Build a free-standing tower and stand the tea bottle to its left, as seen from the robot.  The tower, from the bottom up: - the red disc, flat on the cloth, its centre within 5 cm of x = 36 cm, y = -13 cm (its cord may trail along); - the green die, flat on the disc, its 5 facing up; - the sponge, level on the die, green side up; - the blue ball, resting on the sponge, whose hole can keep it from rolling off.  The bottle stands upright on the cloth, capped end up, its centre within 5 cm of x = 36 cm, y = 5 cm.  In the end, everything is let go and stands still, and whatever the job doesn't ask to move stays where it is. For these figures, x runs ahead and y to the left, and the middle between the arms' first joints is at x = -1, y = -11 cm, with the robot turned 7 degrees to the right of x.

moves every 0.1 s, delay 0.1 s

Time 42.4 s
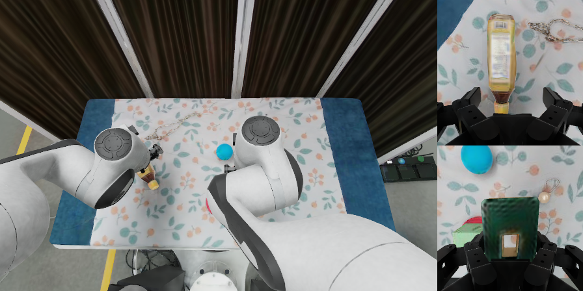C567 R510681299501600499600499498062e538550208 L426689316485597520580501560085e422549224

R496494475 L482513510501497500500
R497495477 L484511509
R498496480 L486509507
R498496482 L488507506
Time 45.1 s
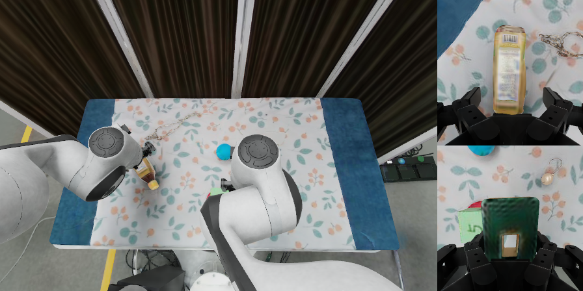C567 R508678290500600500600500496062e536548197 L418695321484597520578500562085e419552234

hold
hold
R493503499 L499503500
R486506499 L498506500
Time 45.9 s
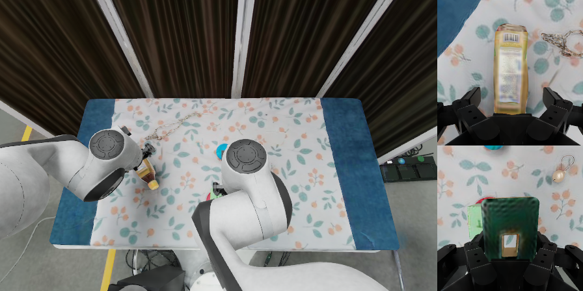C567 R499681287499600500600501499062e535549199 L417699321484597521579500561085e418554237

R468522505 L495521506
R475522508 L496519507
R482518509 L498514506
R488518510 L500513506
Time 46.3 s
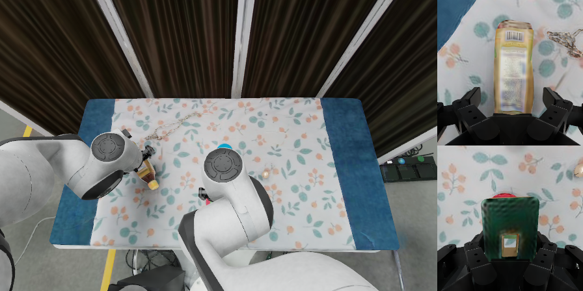C567 R492685286500600499600500499062e535550204 L415704321485597520579500562085e417556243

R492517510 L500512506
R494516510 L500511506
R495516509 L500510506
R496515509 L499510505
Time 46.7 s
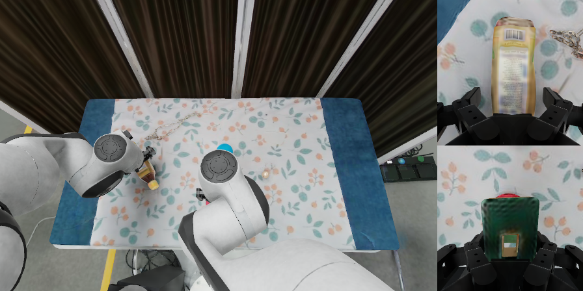C567 R491689286499600499600501499062e535551209 L415708322485597520579500562085e417558247

R497514509 L499509505
R497514509 L499509505
R498512510 L500507505
R498509510 L500504505
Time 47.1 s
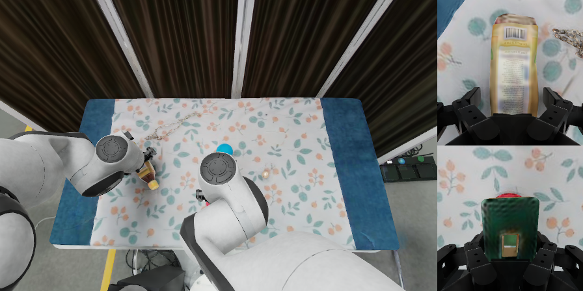C567 R490692286499600499600501499062e535552211 L415711323485597520579500562085e417560249

R498507510 L501501504
R498505510 L500499504
R498505510 L500499503
R498504509 L500499503
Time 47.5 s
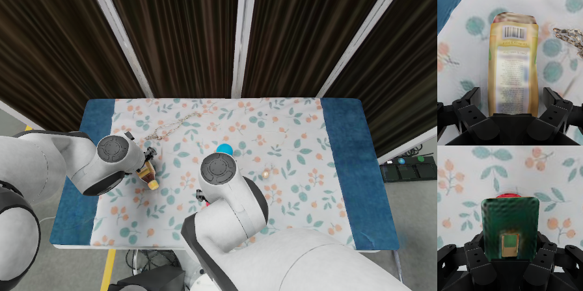C567 R490692286499600499600501499062e535552212 L415711323485597520579500562085e417561250

R498505509 L500499503
R498505509 L501499503
R498505509 L501499503
R498505509 L501499502
R498505509 L501499502
R498504508 L500499502
R498503505 L500499502
R499502503 L500498502
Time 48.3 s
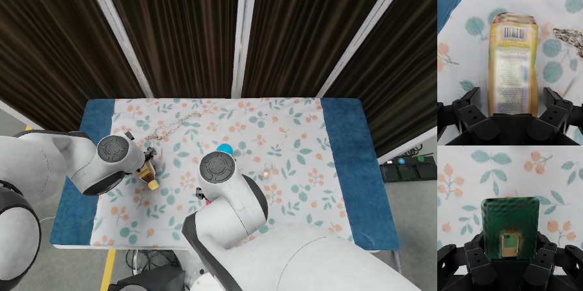C567 R490693288500600499600500497062e535552214 L415711323485597520579500562085e417561250

L500498502
L501498502
L501498502
L501498502
L501498502
L501498502
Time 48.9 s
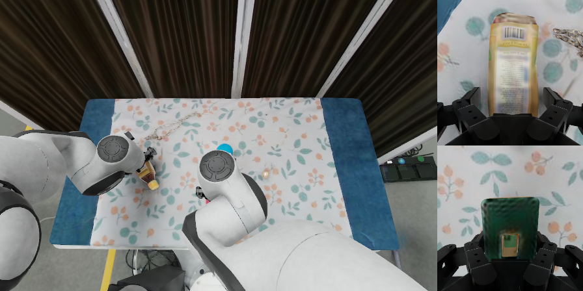C567 R490694288500600499600500497062e535553215 L415711323485597520579500562085e417561250

L500499502
L500499502
hold
hold
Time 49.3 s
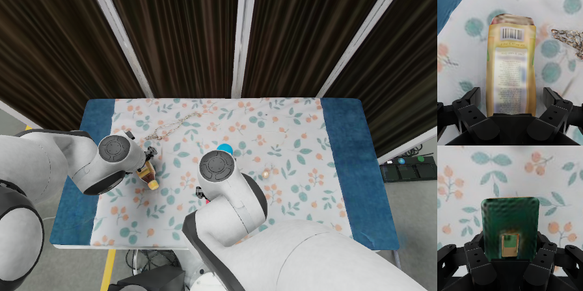C567 R490694288500600499600500497062e535553215 L415711324484597520579500562085e418561251

hold
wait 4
R500500500500499499523 L500500500500500500460
R500500500500499499523 L500500500500500500460
R500500500500500500523 L500500500500500500460
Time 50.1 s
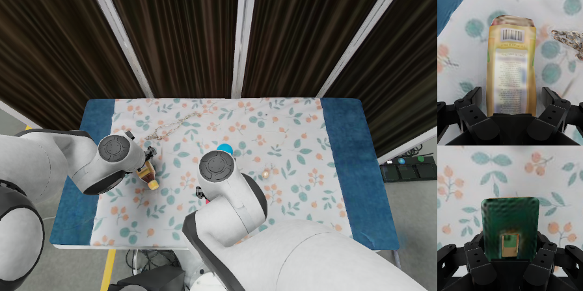C567 R490694288500600500600500498069e535553215 L415711324484597520579500562072e418561250

R500500500500500500516 L500500500500500500460
R500499500500500500508 L500500500500500500460
L500500500500500500460
L500500500500500500460
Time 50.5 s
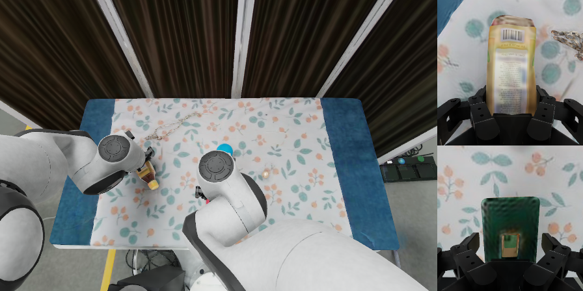C567 R490694288500600500600500498085e535553215 L415711324484597520579500562057e418561250

L500500500500500500460
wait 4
R500498499 L500494500
R501496499 L500488500
R501492499 L501474499498500499490
R501487499 L501460498497500498490
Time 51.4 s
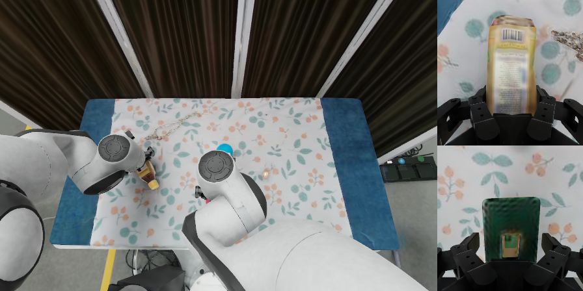C567 R489693289500600500600500498085e535553215 L415711324485597520578499562057e418560249

R501481499 L500449494493500496490
R502482497 L497452490494501497490
R502479496 L496448486491502495490
R502477497 L499451481487502492490
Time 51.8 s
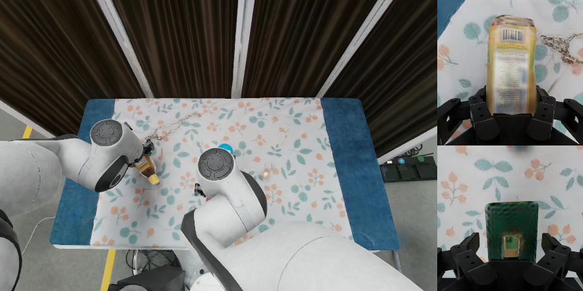C567 R489690290500600502600500496085e535552213 L417701326490599514577499564057e417556242

R502474500 L502452479483502488490
R503474506 L505453480481502485490
R503476511 L507453484480502484490
R505482518 L510458485480502482490
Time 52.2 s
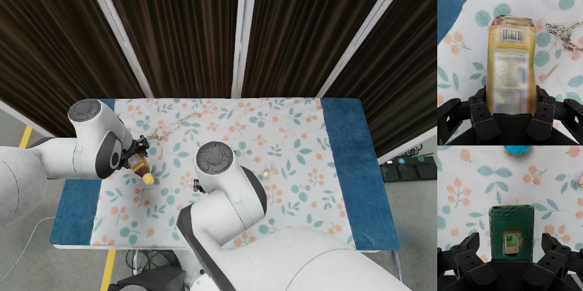C567 R489684293500600502600500497085e535551210 L418691320503600495576502565057e418553235

R507487524497499500500 L514463484479502481490
R508494531497499500500 L518472481479502481490
R508501537497498500500 L522479478479502480490
R507506541496498500500 L525487477479501479490
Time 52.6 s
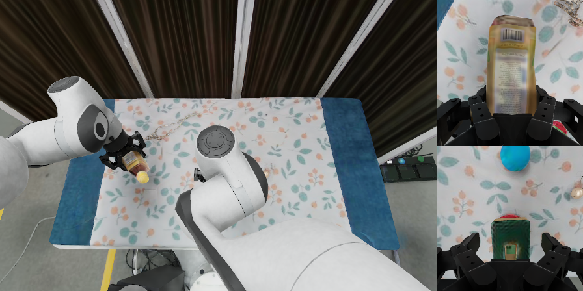C567 R491680301500600503600500495085e536552213 L421684314518595474576504565057e417553235

R506509543496498500500 L527491476478501478490
R505510544496497500500 L527493475478500478490
R504510545496497500500 L527493476478500478490
R504512543497497500500 L527491476478500478490
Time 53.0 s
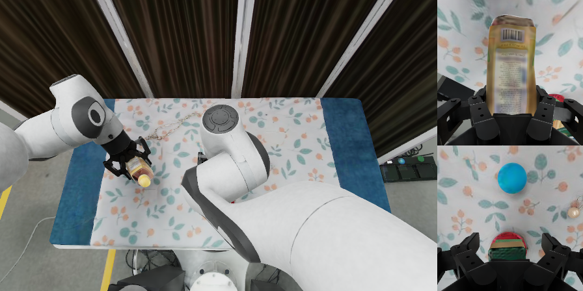C567 R492683314500600503600500495085e537556223 L428684306533583455575506565057e414556242

R503513542497497500500 L527489476478500477490
R503516539497497500500 L527488476478499477490
R502517535497497500500 L527487477479499476490
R501513525497497499500 L521486485485499481490
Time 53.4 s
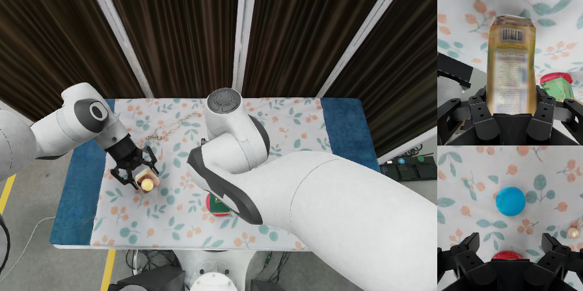C567 R494688326499600502600501495085e538562234 L435686297547562438575508565057e410562251

R500512519497497499500 L519485486486499482490
R500509515498497499500 L519483487487499482490
R499507513498497499500 L519481487487499482490
R500504510498498499500 L515481491490499485490
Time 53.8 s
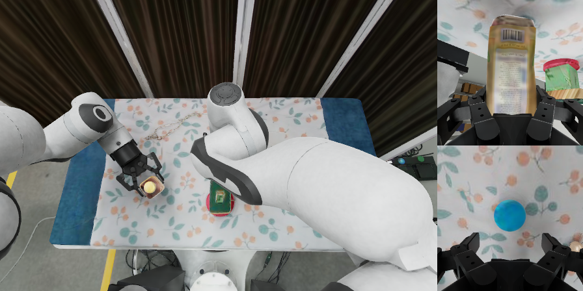C567 R494691330499600502600501496085e538566239 L438687293553550432575508565057e407566256

R500503508498498499500 L513482492491499486490
R500502506498498499500 L512481494492499487490
R500502505498498499500 L512479493492499487490
R501502505498497499500 L513479493492499487490
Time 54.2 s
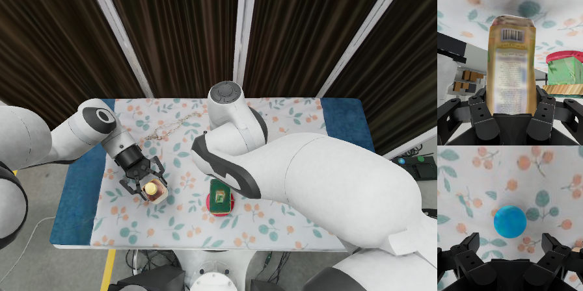C567 R494693332499600501600501495085e538568241 L440687290556542429576509565057e406569259

R501502504498497499500 L512479494493499487490
R501502504499498499500 L511479495494499487490
R501502504 L511479495494499487490
R500500503 L509479497495499489490
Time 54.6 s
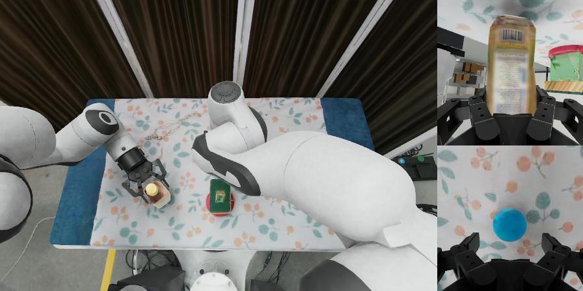C567 R494695333499600501600501496085e538569242 L442687288558535427576509565057e405571262

R500498503 L508479499496499490490
R499497503 L507478500498499491490
R499496502 L506478501498499491490
R499496502 L506477501498499491490
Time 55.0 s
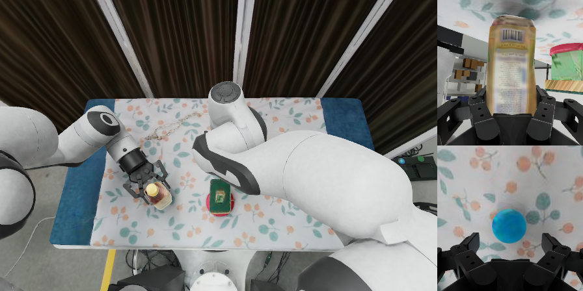C567 R494696333500600501600501496085e538570243 L443688288559533426576510564057e405572263

R500496502 L506477501498499491490
R500496502 L506478501499499492490
R500496502 L506478500499499492490
R500496501 L506478500499499492490
R500496501 L506478500499499492490
R500497501 L506478500499499492490
R500497500 L506478500499499492490
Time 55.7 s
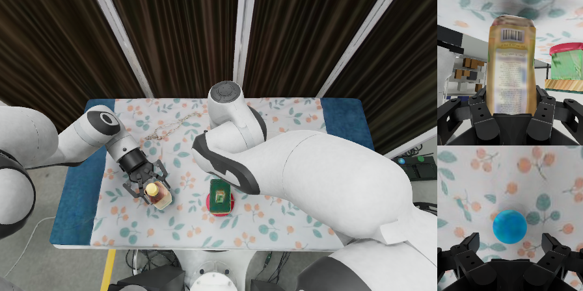C567 R494695334499600501600501496085e538570243 L443687288559532426576509564057e404572263

R500497500 L505480500499499493490
R501497500 L503485500499499495490
R501497500 L501491499
R501497500 L501494498
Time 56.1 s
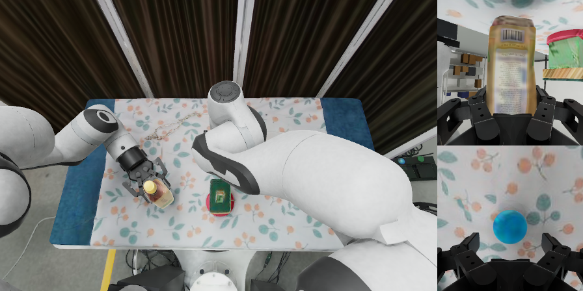C567 R494695334499600501600501496085e538570243 L444683288562527426576505565057e403572262

R501498500 L501496498
R501498500 L502496498
R501498500 L502496498
R501498499 L502496498
R501498499 L501496498
L501496498
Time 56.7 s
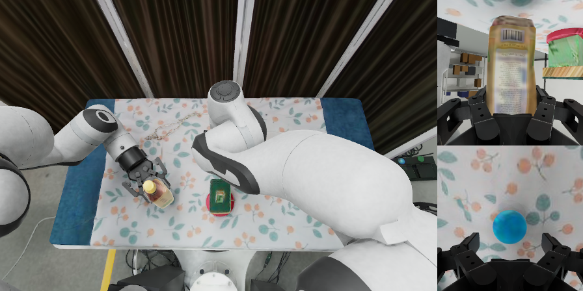C567 R494695334500600501600500496085e538570243 L444683288562527426576505565057e403572262

L500497498
L500498499
L500498499
L500499499
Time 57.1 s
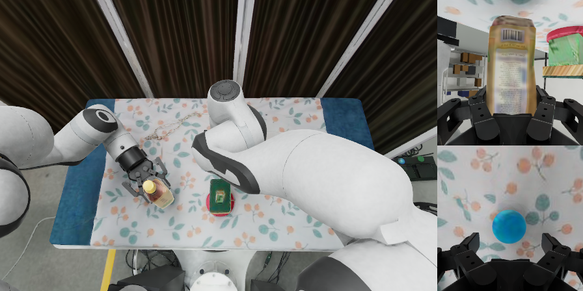C567 R495695334500600501600500497085e538570243 L444682288562527426576505565057e403572262

L500499499
L500499499
L500499499
R499503500 L500501499
R498506500 L500503499
R498514500 L500508498
R497521501 L500514498
R498526502 L500520498
